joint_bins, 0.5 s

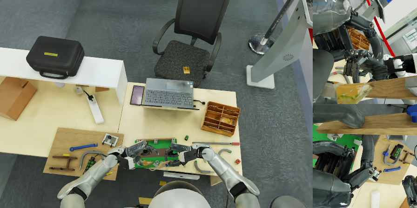R joints -49 -20 53 -82 -13 40 -12, 294 -13 268, -70 64 -30, 60 76 23, 8, tips 30 116 121, 18 130 130, 2 107 74, -19 110 78, -39 109 74. L joints -36 27 -44 -102 12 -19 -22, 289 53 352, -48 -86 -18, -79 52 -32, 38, tips 55 -108 117, 60 -153 130, 28 -105 68, 7 -114 72, -12 -119 68. Camera 74 43 1320, 46 1 -89, 5 -100 1

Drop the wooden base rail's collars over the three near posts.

133 122 129 108 141 111 158 0 128 128 128 128 128 128 128 128 128 128 128 128 128 128 128 152 154 133 124 132 128 129 114 128 128 128 128 128 128 128 128 128 128 128 128 128 128 128
